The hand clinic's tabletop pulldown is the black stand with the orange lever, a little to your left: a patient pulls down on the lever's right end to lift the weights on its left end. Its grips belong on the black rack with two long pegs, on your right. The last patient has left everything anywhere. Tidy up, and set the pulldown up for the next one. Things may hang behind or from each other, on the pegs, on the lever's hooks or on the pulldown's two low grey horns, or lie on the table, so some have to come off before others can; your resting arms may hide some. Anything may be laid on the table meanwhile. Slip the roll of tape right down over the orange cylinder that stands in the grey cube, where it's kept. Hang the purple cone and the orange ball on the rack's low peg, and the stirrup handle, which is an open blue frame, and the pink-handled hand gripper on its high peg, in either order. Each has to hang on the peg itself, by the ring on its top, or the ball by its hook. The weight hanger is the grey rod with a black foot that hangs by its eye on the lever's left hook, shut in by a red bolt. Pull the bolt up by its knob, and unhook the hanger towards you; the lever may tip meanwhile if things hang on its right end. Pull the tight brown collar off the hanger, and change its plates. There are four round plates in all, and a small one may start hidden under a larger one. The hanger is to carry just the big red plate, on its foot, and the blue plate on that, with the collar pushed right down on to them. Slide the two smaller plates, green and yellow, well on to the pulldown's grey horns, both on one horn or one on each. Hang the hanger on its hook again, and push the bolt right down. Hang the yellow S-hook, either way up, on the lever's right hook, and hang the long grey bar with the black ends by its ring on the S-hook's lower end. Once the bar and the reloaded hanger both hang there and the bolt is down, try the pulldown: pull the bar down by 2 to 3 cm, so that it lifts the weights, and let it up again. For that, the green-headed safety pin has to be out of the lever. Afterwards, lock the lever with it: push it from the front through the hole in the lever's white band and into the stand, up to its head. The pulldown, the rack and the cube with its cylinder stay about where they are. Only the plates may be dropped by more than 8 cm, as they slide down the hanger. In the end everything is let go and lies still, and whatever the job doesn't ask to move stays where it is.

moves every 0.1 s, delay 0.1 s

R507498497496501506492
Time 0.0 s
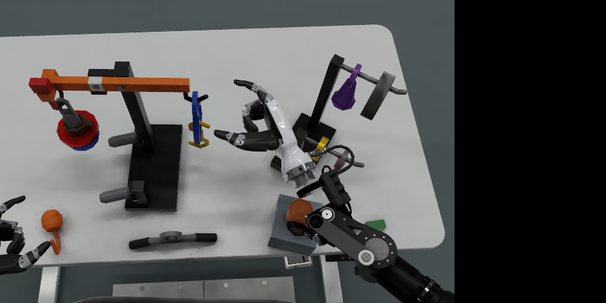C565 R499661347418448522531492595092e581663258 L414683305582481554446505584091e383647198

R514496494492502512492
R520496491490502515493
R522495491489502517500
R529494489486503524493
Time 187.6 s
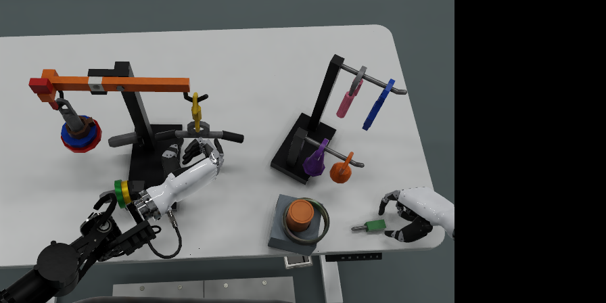C565 R579719312422562490486498599034e605636237 L485691348504542591600496498060e408664256

R494515500 L501497515
R497508500500501500463 L502498508500500500460
R499503500500501500463 L502498503500500500460
R500500500500500500487 L501499500500500500460
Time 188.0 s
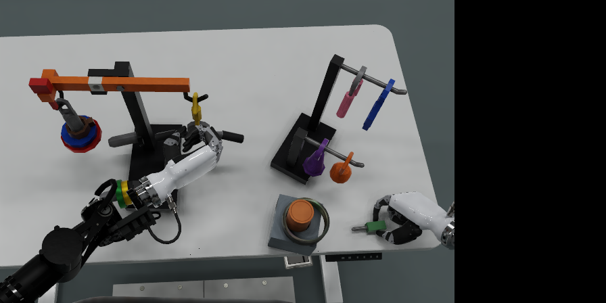C565 R577723312422562491487498599017e604639238 L485691352504541591600496497043e410663259

R501500500500500500488 L500500500500500500463
R501500500500500500488 L500500500500500500463
R501500500500500500488 L500500500500500500463
R500493500 L498505500
R500486500 L497510500
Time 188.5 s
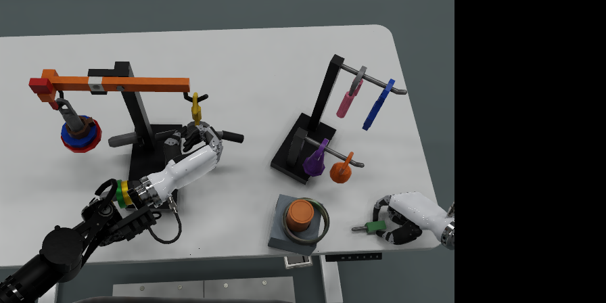C565 R577722312422562490486498599017e604638237 L485691352504541591600496498043e411663259

R501480500 L496513500
R502478500 L496516499
R502482500 L495515499
R502488500 L495515498e500498503
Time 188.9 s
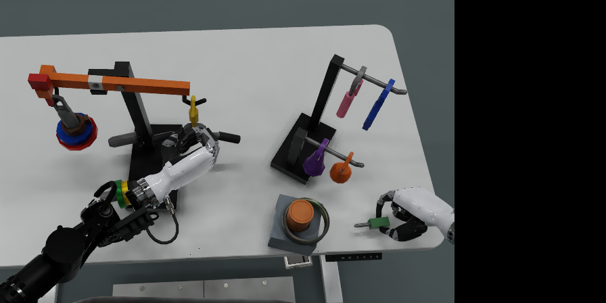C565 R577715312422562490486498599017e605633236 L484694353504540591600495498043e411663259

R501494500 L497511498e499497503
R501497501 L497505501
L499502500
L499503499
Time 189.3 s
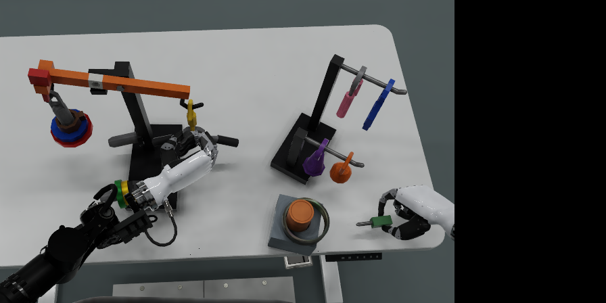C565 R577713312422562490486499599017e606631236 L483696352504541591600495497043e411663260

L499503499
L499503499
L499503499
L499503499
L500503499
L500503499
L500503499
L500503499
L500503499
L499502500
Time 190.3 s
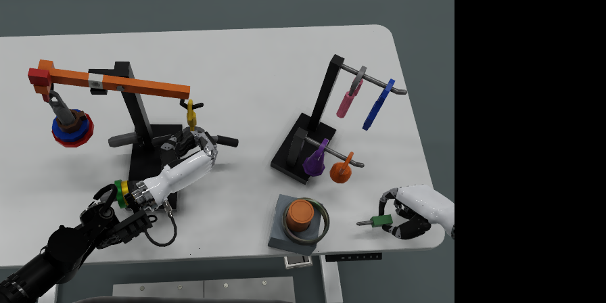C565 R577713312422562490486498599017e606631236 L483697352504541591600496497043e411663260

hold
hold
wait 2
L503495500
L505490500
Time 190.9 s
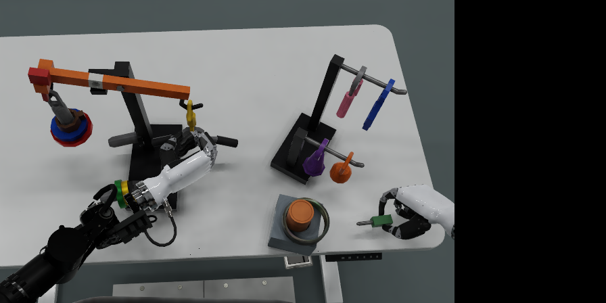C565 R577713312422562490486498599017e606631236 L483697352504542591600496497043e411663260

L505486500
L504486501
L504487501
L504487501
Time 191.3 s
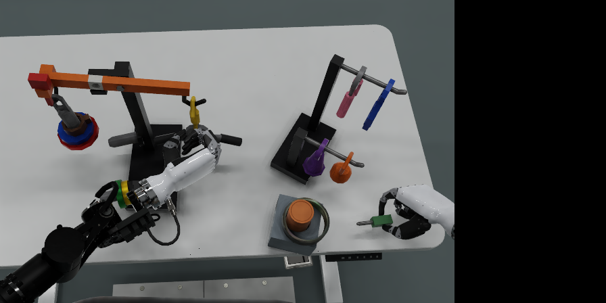C565 R577713312422562490486498599017e606631236 L485693352504542591600496497043e410662260

L502491501501500499529
L500495501501500499529
L499497501500500500523
L500496501500500499506
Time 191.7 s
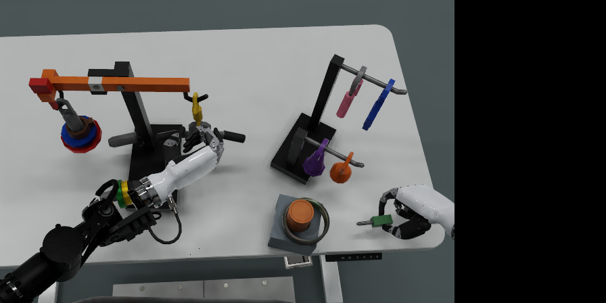C565 R577713312422562490486498599017e606631236 L485692352504542591600497498059e410662260

L501495501
L501495501
L501495501
L501495501
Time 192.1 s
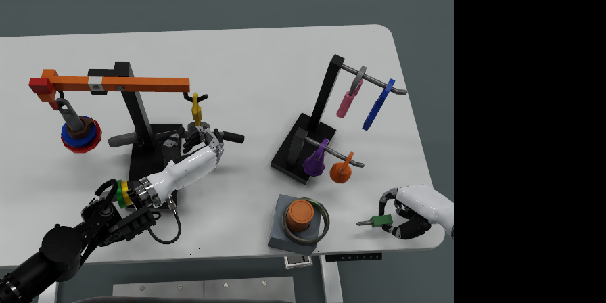C565 R577713312422562490486498599017e606631236 L485692352504542590600496497060e410662260

L501497501
L501497501
L501497501
L501496500
L501496500
L501497501
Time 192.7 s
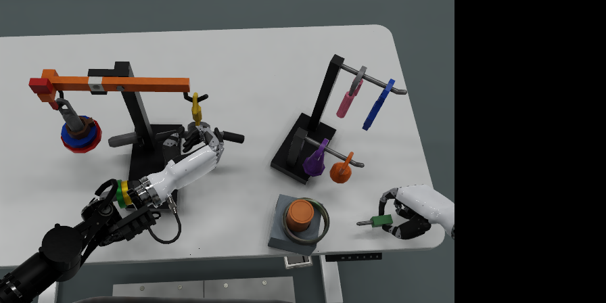C565 R577713312422562490486498599017e606631236 L485691352504542591600496497060e410662260

L500498501
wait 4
R494488500501505510490 L500500490
R489475500503509520490 L500501479
R481461499502512529490 L483503471502497503500
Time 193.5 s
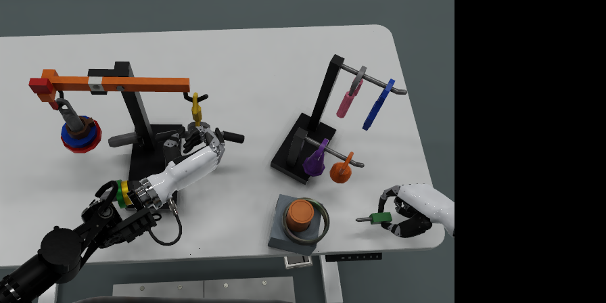C565 R575707313413550498494494600017e606630234 L486690348505541591600495497060e406662257

R474451499500514535490 L467502469503495505500
R468447499497514538490 L447502470505492508500
R464447498494513539490 L435500473506489510500
R459448498491510540490 L429499474506488510500
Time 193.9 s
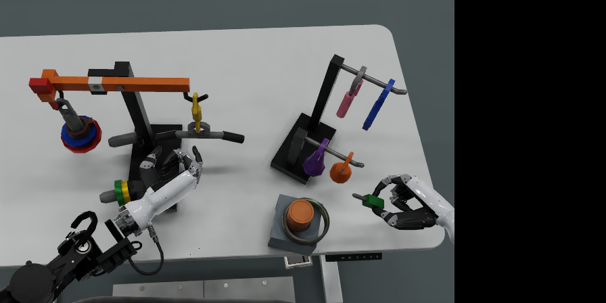C565 R563685315402498519519500598017e606629229 L468689338491533594600504508060e395661245

R456450498489506540490e497517483 L430497475507488510500e471488454
R451454501486501540490e494529485 L430498475507487511500e477487453
R449455502485498541490 L432502472506486511500
R444459504483491538490 L433500472508486512500
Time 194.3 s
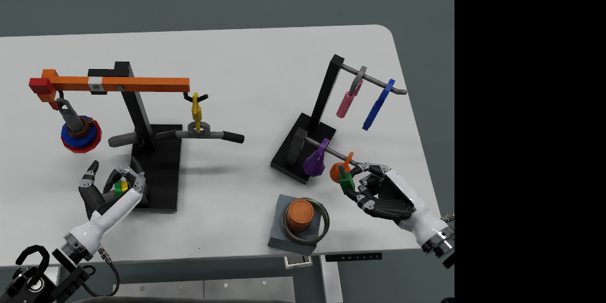C565 R544666316420448529515529594017e604636227 L440686330470519593595515528060e384656229

R440463504482486536490 L433498473509485513500
R436466506480483531490 L440499476507485513500
R433471506478480527490 L447499478507486512500
R431475506478479521490 L463499484505491509500e502498479
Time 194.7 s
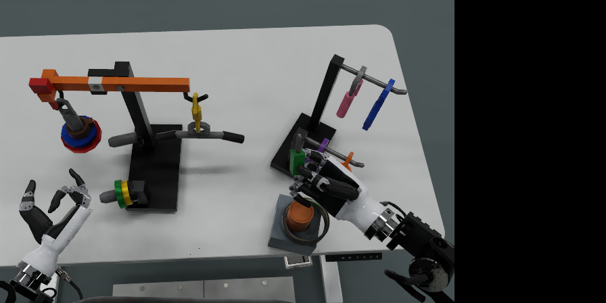C565 R522655319441427533481553583017e600647234 L417683323451502587585524547060e380651219

R430480508478480516490 L476502489503494506500e504501484
R430486509478484510490 L490505493500497502500
R429489509477487506490 L497502497
R429493509476491503490
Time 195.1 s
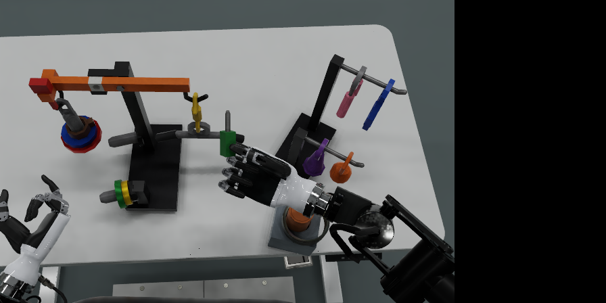C565 R492648324447430547450571549017e587658254 L408683320445495583579527554060e380650214

R428495509476495501490
R430498509477498499490
R433500508478500499490
R444501507482502499490e449509522
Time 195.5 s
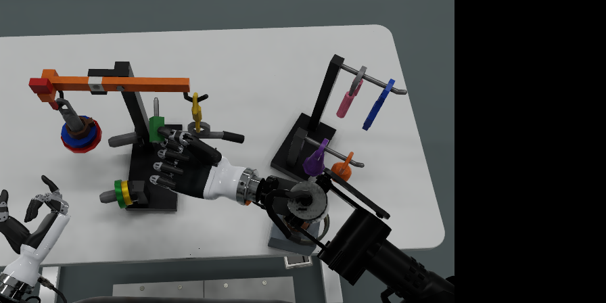C565 R465648330446450568449584521017e570663268 L408683320445495583579527554060e380650214

R454501505486502499490
R463501505488502499490
R467501504490502499490
R474501503492502500490e478492512
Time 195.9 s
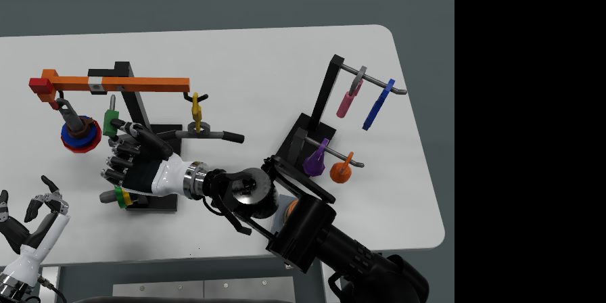C565 R449649333448465577451587507017e555664275 L408683320445495583579527554060e380650214

R479501503493502500490e485490512 Le503504497
R489501501 Le503504497
R495500498 L502502499
R498501499 L502502499
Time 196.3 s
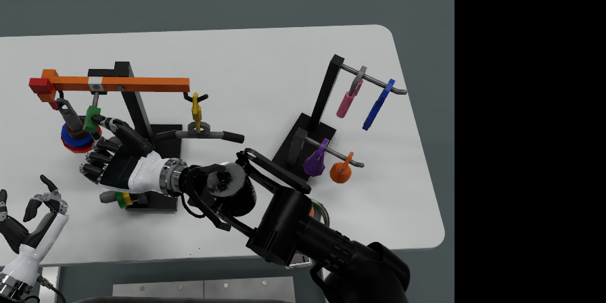C565 R445649334449469581451587503017e550662278 L407683320445494583579528555060e380651213

R498501499
R498500498
R499500498
R499500498
R499501498
R499501498
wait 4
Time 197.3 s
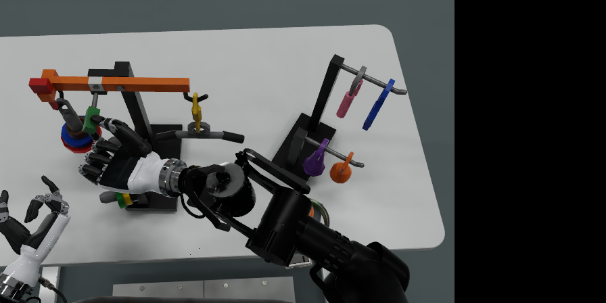C565 R444649334449469580451587502017e550662278 L408683320445495583579528554060e381651213

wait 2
R499499504
R498499508
R499499511
R500499511e505484513
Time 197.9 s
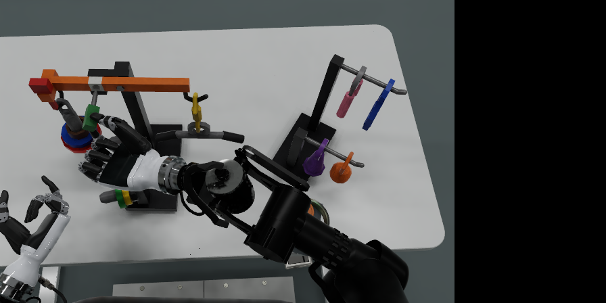C565 R444650336449470580451587502017e550660280 L408683320445495583579528554060e381651213

R500499513e507481515
R502500516
R501500511
R500500508
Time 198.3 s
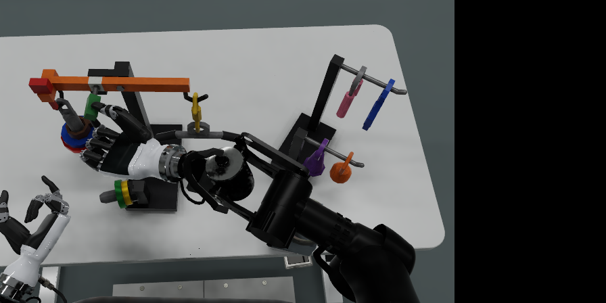C565 R444649341449469580451587502017e551655283 L408683320445495583579528554060e381651213

R500500507e503486509
R500499508e504484510
R501500507
R500500507
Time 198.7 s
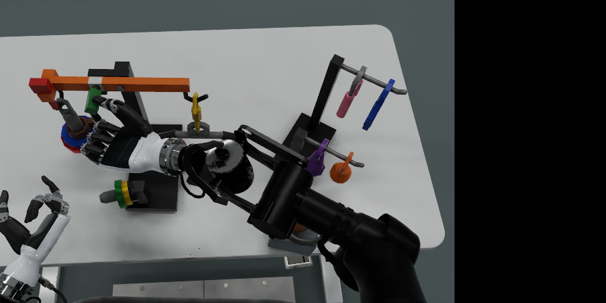C565 R444649343449469580451587502017e551652285 L408683320445495583579528554060e381651213

R500500508
R500499506
R500499503501500500528e502492504
R501499503501500500528e502493504
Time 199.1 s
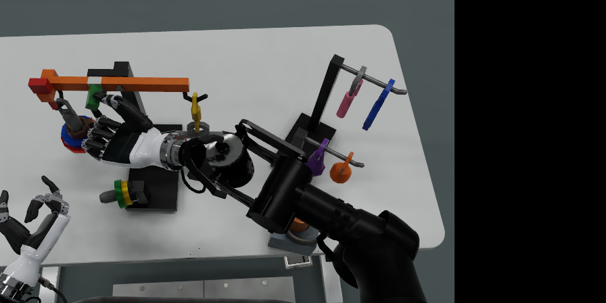C565 R444650345449469580451587502018e551650286 L408683320445495583579528554060e381651213

R502499503501500500518
R501500501500500500505
hold
hold
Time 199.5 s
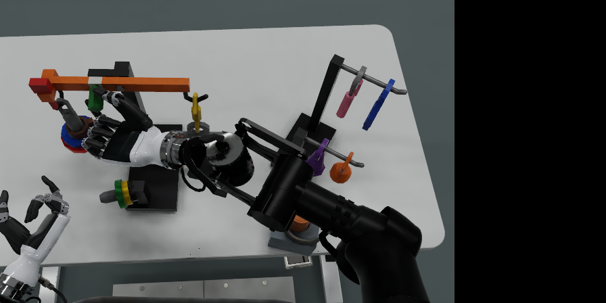C565 R444649346449469580451587503034e553650286 L408683320445495583579528554060e381651213

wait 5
R508504497500500500510
R515509493500500500510
R524515487502503501508
R528519480503506503505
R530523473505510505500
